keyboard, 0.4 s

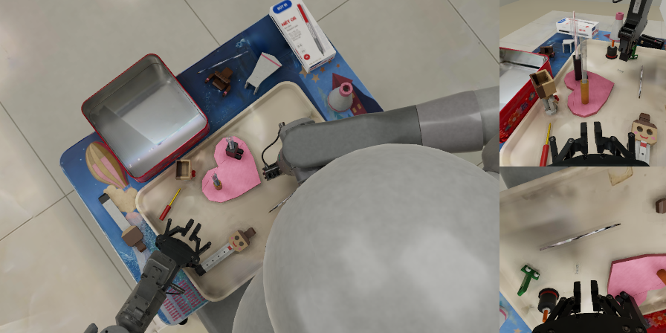R 65 1180 184, -7 100 4, -92 -5 -38, 12. L -107 1174 71, 47 35 81, 87 0 -50, 9. Camera 1241, 0 99 16, 100 0 0

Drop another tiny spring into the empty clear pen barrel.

R> d8 f5 w2 k2 e5 l3 x1 L> x1
